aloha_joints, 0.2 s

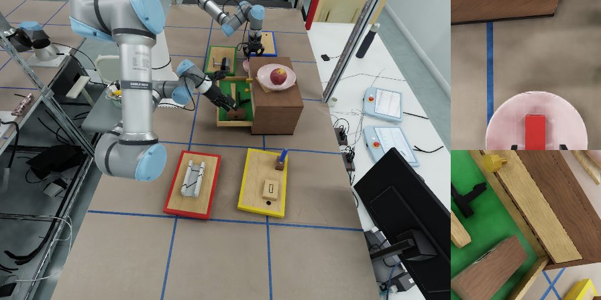R joints 16 -89 127 -79 57 19, 415 -296 171, 70 -5 -71, 60 -51 62, 62. L joints -44 -122 -91 -93 -120 35, 532 252 88, 0 0 -100, -100 2 0, 46. Camera 415 -1131 1006, -2 57 -82, 100 5 1
[-0.776, -2.127, -1.597, -1.630, -2.089, 0.614, 0.52, 0.274, -1.559, 2.213, -1.372, 0.991, 0.340, 0.71]

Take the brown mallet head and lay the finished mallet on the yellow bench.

[-0.776, -2.127, -1.597, -1.630, -2.089, 0.614, 0.52, 0.232, -1.557, 2.186, -1.314, 0.982, 0.737, 0.70]
